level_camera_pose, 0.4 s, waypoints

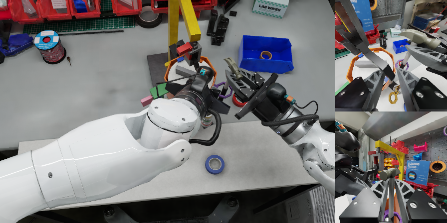R 152 588 396, -72 -16 67, 68 0 73, 9. L 99 631 375, 32 64 70, 91 1 -42, 21. Camera 899, 0 90 44, 100 0 0
R538647349428484567568500573009 L525658344532564570591501458021

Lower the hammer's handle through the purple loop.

R538658349428485568569500573000
